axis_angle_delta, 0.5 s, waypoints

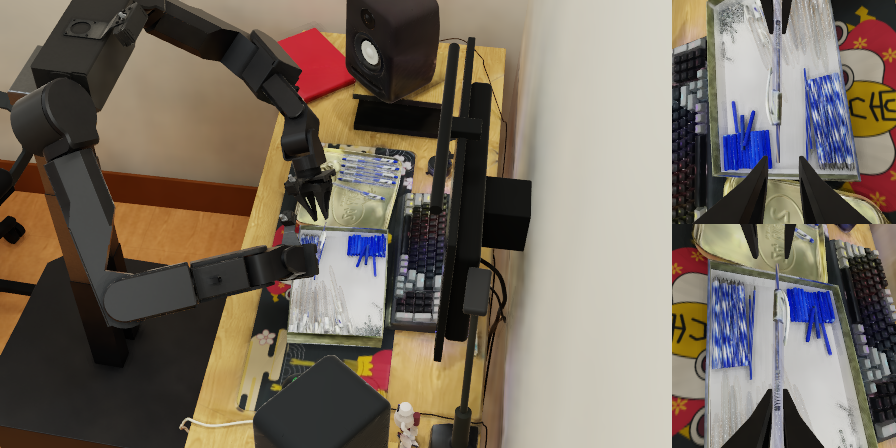R 476 -135 83, 32 64 -70, 91 -1 42, 8. L 465 -6 94, 36 -50 -79, -91 0 -41, 23. Camera 788 -1496 1726, -13 66 -74, 98 19 0

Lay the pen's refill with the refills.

right position: -0.6 0.2 0.0; rotation: 0.23 0.95 -0.18 0.5; gripper: 0.0
left position: 0.6 -0.6 -1.4; rotation: 0.84 0.51 -0.20 0.4; gripper: 2.4
